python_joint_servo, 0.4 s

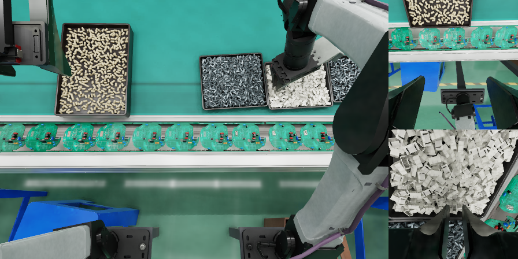R joints -1 119 97 -61 18 69, 414 -242 69, 10 -32 -94, -95 -31 1, 17. L joints 11 85 109 -88 6 10, 272 250 308, 46 -2 -89, -1 -100 1, 87. Camera 55 6 558, 41 0 -91, 0 -100 0
right.servo_j([-0.022, 2.084, 1.696, -1.071, 0.321, 1.211])
right.gripper.move(0.017)
left.servo_j([0.192, 1.485, 1.907, -1.527, 0.106, 0.178])
left.gripper.move(0.087)

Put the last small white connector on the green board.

right.servo_j([-0.021, 2.084, 1.692, -1.060, 0.321, 1.214])
right.gripper.move(0.018)
